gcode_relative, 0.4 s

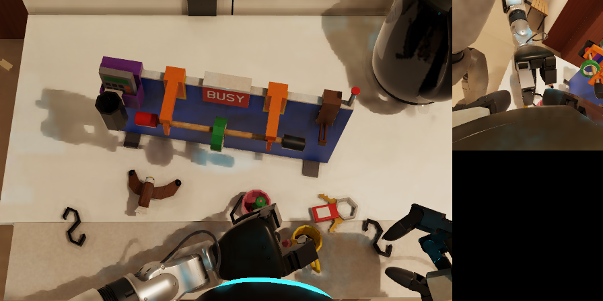R 199 -170 187, -6 94 -32, 87 21 44, 33, tips -30 63 127, -28 104 123, -56 44 54. L 234 -58 76, 54 -50 -68, -11 -84 53, 30, tips 7 67 131, 4 105 135, 43 41 59. Camera 16 30 871, 40 2 -92, 10 -100 2

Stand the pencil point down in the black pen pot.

T1 G91 G1 X0.0 Y0.0 Z0.0 A0.0 B0.0 C0.0 S29.7
T2 G91 G1 X-0.5 Y-1.4 Z-2.6 A0.0 B0.2 C0.2 S0.0
T2 M100 (thumb) -1.5 13.0 -3.5
T2 M100 (index) -2.9 -12.2 -3.8
